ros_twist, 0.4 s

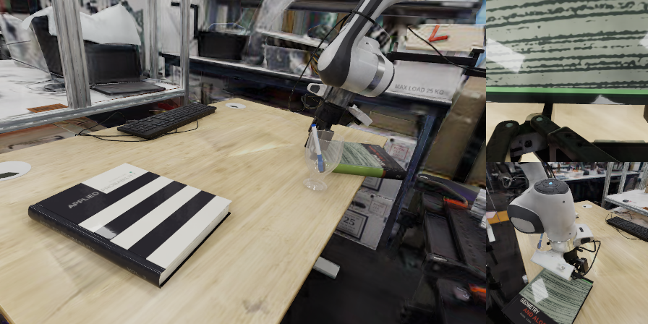R 472 -277 15, 19 9 -98, -42 91 0, 87. Camera 332 553 346, 36 -83 -43, -89 -44 11

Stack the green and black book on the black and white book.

twist: {linear: {x: 0.025, y: 0.014, z: 0.089}, angular: {x: 0.13, y: 0.13, z: -0.08}}
gripper: {position: 0.087}
